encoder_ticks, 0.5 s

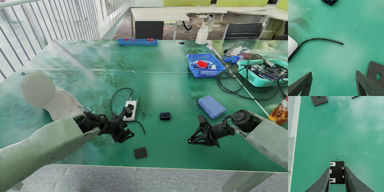R joints -23 -55 35 105 -22 -29 61, 517 -165 64, 6 74 -67, 99 -14 -6, 21. L joints 44 60 -62 -111 54 39 14, 564 130 73, 39 -58 -71, -84 -54 -1, 62. Torso joints -450. Base. Camera 155 61 624, 77 0 -64, -1 -100 0
1791,1428,2443,3240,1797,1720,2744,21,2544,2731,1343,789,2659,2495,2209,62,-450,0,0,2048

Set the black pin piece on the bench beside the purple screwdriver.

1826,1383,2402,3222,1761,1749,2734,0,2576,2768,1285,741,2607,2485,2288,63,-450,0,0,2048
